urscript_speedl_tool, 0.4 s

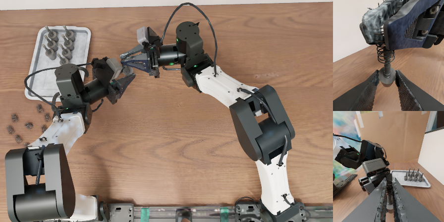R -134 666 380, -99 2 -10, -10 5 99, 15. L -140 738 376, 72 30 62, 65 1 -76, 26. Camera 895, -3 94 33, 100 3 0

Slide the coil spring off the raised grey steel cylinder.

speedl(in_tool([-0.004, 0.001, 0.001, 0.00, -0.01, 0.01]), a=5) # right
rq_move(231) # right
speedl(in_tool([0.000, -0.001, 0.001, 0.00, 0.00, 0.00]), a=5) # left
rq_move(213) # left
